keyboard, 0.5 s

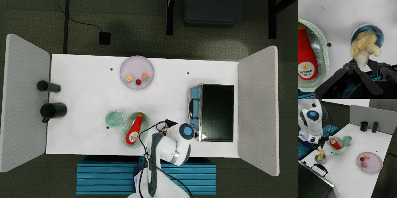R 134 932 -227, -8 96 -28, 95 -1 -32, 29. Camera 1065, 3 100 4, 100 -3 0

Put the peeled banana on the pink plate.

> a46 r44 w88 i6 e2 l5 x29
